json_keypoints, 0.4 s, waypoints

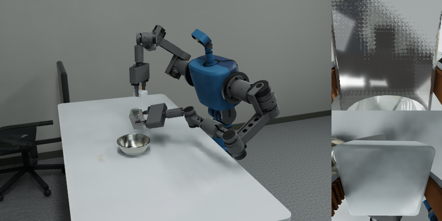R 444 -154 260, 0 0 -100, -84 -54 0, 59. L 474 -114 129, 64 -72 -27, 55 68 -48, 60. Base. Head -14 45. Camera 1197 1521 826, -45 -83 -34, -88 48 0
{"right": {"points": [444.8, -154.0, 380.5, 477.6, -132.1, 260.4, 411.1, -175.1, 260.5]}, "left": {"points": [397.2, -28.1, 161.5, 496.2, -87.1, 109.4, 452.0, -141.3, 148.0]}, "base": [0.0, 0.0, 0.000], "head": [-0.243, 0.786]}

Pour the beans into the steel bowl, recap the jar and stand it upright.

{"right": {"points": [444.8, -154.0, 380.5, 460.1, -143.3, 260.4, 428.6, -163.9, 260.5]}, "left": {"points": [400.4, 5.7, 161.6, 484.0, -66.9, 111.5, 473.2, -89.3, 140.5]}, "head": [-0.242, 0.785]}
